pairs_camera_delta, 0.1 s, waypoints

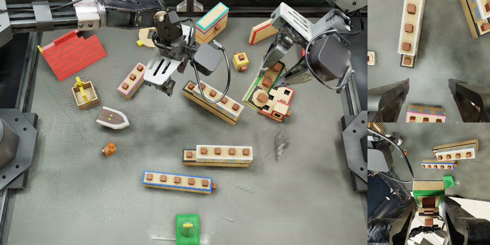R 150 -80 624, -56 55 62, 80 53 26, 31. L -19 -96 818, 16 48 86, -42 82 -38, 54. Camera 839, 0 -38 -92

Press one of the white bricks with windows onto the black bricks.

R: position x=+0 y=+3 z=-7 rotation rx=-0.4 ry=-3.7 rz=-2.7 grip=-31 | L: position x=+27 y=-4 z=+1 rotation rx=+0.1 ry=+1.4 rz=+0.2
